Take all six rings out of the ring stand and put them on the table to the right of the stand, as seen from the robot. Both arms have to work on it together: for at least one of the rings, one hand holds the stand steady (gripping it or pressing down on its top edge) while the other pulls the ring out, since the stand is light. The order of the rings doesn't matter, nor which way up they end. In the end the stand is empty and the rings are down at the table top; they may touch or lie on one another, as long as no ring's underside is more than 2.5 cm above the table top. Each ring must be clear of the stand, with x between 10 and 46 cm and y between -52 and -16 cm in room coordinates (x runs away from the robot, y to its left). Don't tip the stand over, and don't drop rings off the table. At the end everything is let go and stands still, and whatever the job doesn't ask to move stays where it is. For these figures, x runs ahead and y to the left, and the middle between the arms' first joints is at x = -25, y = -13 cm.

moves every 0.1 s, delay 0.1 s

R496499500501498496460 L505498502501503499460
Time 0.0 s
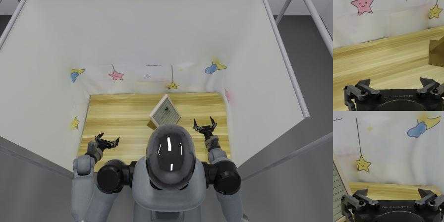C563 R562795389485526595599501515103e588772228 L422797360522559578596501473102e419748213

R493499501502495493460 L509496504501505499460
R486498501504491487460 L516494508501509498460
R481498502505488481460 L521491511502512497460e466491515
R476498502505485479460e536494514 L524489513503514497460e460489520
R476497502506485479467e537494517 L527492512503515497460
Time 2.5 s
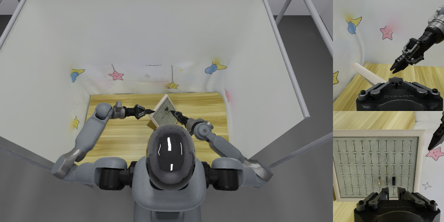C563 R512794395445550567456415528018e623770290 L490779389594530518519499402000e383757293

hold
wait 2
Re491509493
Re481518485
Re476521481
Re474521481
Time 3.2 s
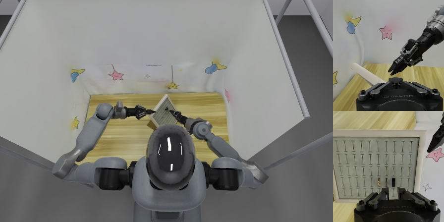C563 R512794396445551567455415527018e618775288 L491779389594530518519499402000e383758294

Re470522479
R502502500e465523478
R503502500e463523477
R503502500e460522478
R503502500e458520478
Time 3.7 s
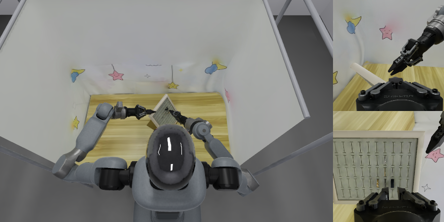C563 R511793396445550566455415527018e607783280 L491779389594530518519499402000e383758294

R503503500e457519479
R504503500e455517480
R504503500e459514483
R503502499
R503502499
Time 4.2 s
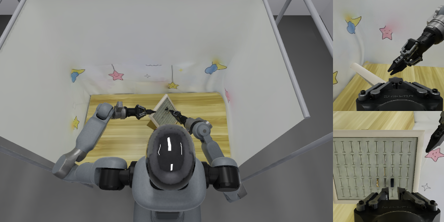C563 R511793396445550567456415528018e593789274 L491779390594530518519499402000e383758294

R502502499
hold
hold
hold
hold
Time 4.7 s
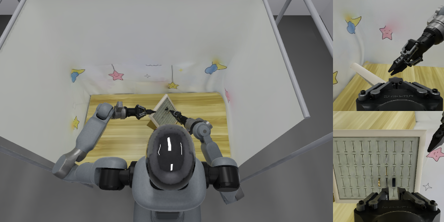C563 R512794396445551567455415528018e590790272 L491779390594530518519499402000e383758294

hold
hold
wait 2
L500502501501499500500
L499507501
L500508499
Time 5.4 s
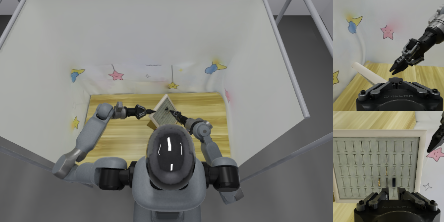C563 R512794396445551567455415528018e589790272 L491780390593530519520500402000e383758294

L500506499
L501505499
L501505499
L501505498
L501505498
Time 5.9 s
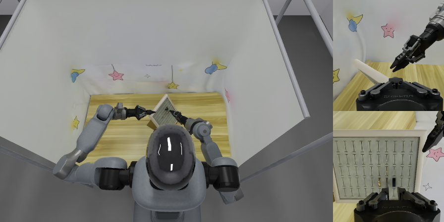C563 R512794396445551567455415528018e589790272 L490782391593530520521500402000e384759293

L501506498
L500506498
L500506498
L500506498
L500506498
L499507498
L499507498
L499507498
